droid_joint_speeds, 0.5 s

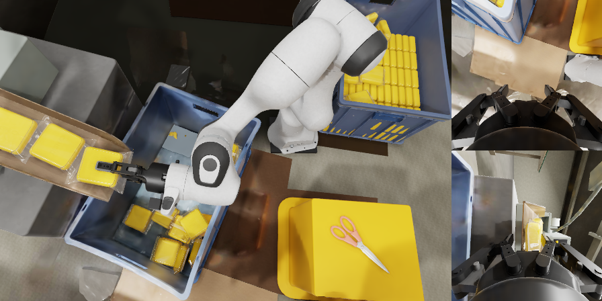R joints 28 -10 14 -132 -116 121 -6, 556 -85 490, 99 -15 8, -7 7 99, 65. L joints 0 -40 1 -153 1 112 46, 331 387 311, 0 0 -100, -100 1 0, 85. Camera 258 96 1152, 0 -33 -94, -100 0 0

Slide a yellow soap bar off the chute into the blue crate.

[0.04, -0.04, 0.05, -0.08, 0.06, -0.07, 0.01, 0.24, 0.00, 0.00, 0.00, 0.00, 0.00, 0.00, 0.00, 0.00]
